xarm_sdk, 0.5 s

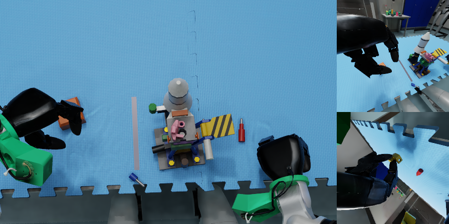R 259 -229 61, 23 -44 -87, 88 47 0, 7, tips -1 76 131, -1 91 129, -43 38 56. L 301 199 191, -18 -33 -93, -61 78 -16, 23, tips 11 -71 132, 9 -98 133, -37 -38 67. Camera 79 29 1040, 29 -2 -96, -7 -100 0
right.set_servo_cartesian([258.7, -229.2, 61.2, -180.0, 29.5, 117.9])
right.set_gripper_position(58)
right.move_thumb(-1.4, 75.9, 130.9)
right.move_index(-1.1, 91.2, 129.4)
right.move_middle(-42.9, 38.4, 56.3)
left.set_servo_cartesian([301.3, 199.0, 191.2, -170.3, -19.9, -145.0])
left.set_gripper_position(188)
left.move_thumb(10.6, -71.4, 132.2)
left.move_index(9.2, -98.2, 132.9)
left.move_middle(-37.5, -37.6, 66.7)

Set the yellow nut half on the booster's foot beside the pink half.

right.set_servo_cartesian([244.9, -203.1, 104.2, -180.2, 29.7, 127.3])
right.set_gripper_position(7)
right.move_middle(-42.9, 38.4, 56.2)
left.set_servo_cartesian([301.2, 198.9, 190.9, -170.3, -19.9, -145.0])
left.set_gripper_position(237)
left.move_thumb(10.6, -71.5, 132.2)
left.move_index(9.3, -97.7, 132.7)
left.move_middle(-37.5, -37.6, 66.6)
